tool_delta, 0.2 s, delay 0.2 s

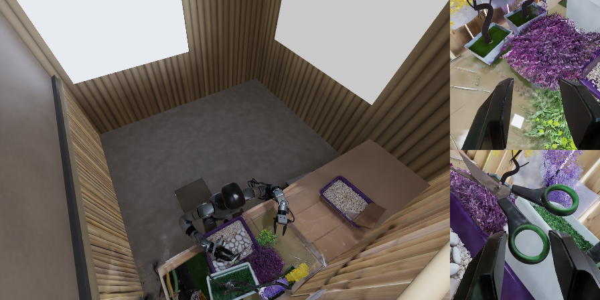R 33 1305 218, 93 5 -36, -29 -51 -81, 34. L 314 1259 337, -17 50 -85, -97 6 23, 39. Camera 1433, 0 80 60, 100 0 0

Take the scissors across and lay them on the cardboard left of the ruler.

R525467563519498486486 L512520523495501504499
